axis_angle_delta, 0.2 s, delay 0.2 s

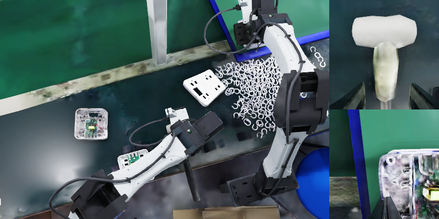R 477 -392 66, 39 -1 -92, -3 -100 -1, 2. L 190 -101 45, 17 -1 -99, 0 -100 1, 45. Camera 56 -10 1047, 24 -7 -97, -27 -96 0

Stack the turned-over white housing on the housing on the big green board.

right position: 0.4 -0.1 0.1; rotation: -0.54 -0.75 0.38 1.1; gripper: 0.0
left position: 0.0 0.2 -2.5; rotation: 0.97 0.23 -0.01 1.6; gripper: 4.4
